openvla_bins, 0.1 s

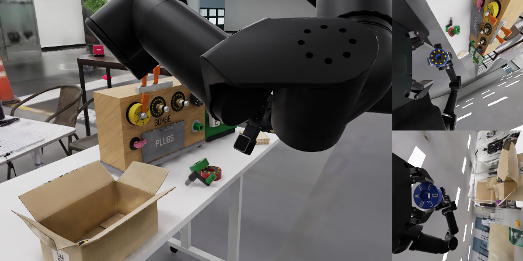R 74 -86 769, -66 -20 -72, 65 33 -69, 66. L 52 -117 699, 49 10 86, 60 -76 -26, 79. Camera 500, 0 -94 -33

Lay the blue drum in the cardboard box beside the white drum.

128 128 127 128 126 128 60 128 132 128 127 129 128 191
